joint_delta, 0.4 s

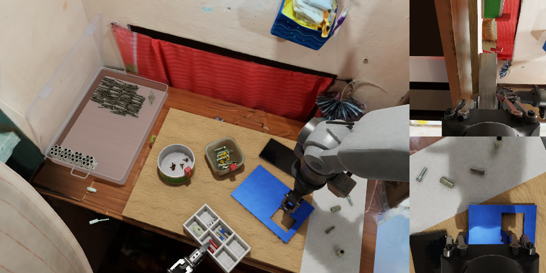R joints -93 -68 28 120 -50 31 6, 347 -274 45, 0 0 -100, -53 85 0, 60. L joints 25 -28 70 -115 -128 -12 33, 299 -27 48, 49 -87 0, 1 0 100, 30. Camera 123 27 896, 49 -14 -86, -27 -96 0

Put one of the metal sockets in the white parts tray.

R550459480502500513558515 L500500500500500500500470
